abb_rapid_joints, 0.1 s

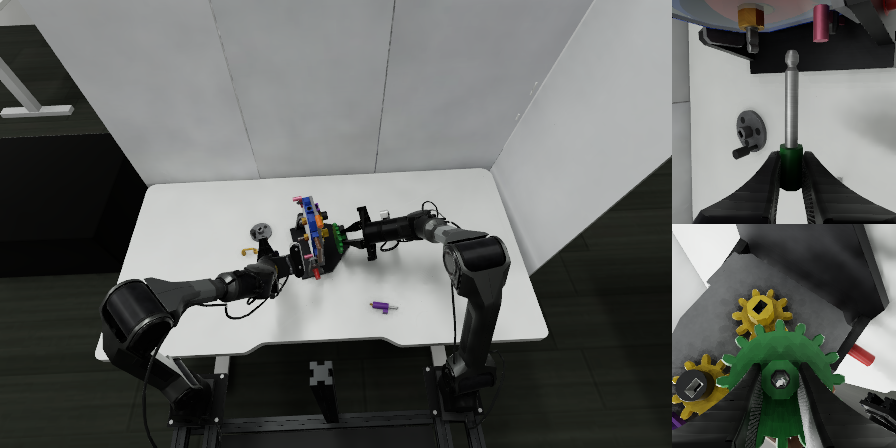R joints 13 114 -62 82 54 7, 372 -59 120, 19 85 -49, -78 -18 -60, 22. L joints -46 93 -42 70 34 -23, 316 136 107, 65 4 -76, -75 -16 -64, 13. Camera -154 -43 970, 56 1 -83, -2 -100 -2
T_ROB_R: MoveAbsJ [12.6,114.5,-62.3,82.1,53.9,7.2], vmax, fine, tool0;
T_ROB_R: g_MoveTo 21.8;
T_ROB_L: MoveAbsJ [-46.2,92.5,-42.3,69.7,33.6,-23.4], vmax, fine, tool0;
T_ROB_L: g_MoveTo 13.3;

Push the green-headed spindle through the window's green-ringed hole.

T_ROB_R: g_MoveTo 0.0;
T_ROB_L: MoveAbsJ [-49.2,93.6,-45.5,75.0,35.7,-29.1], vmax, fine, tool0;
T_ROB_L: g_MoveTo 0.0;
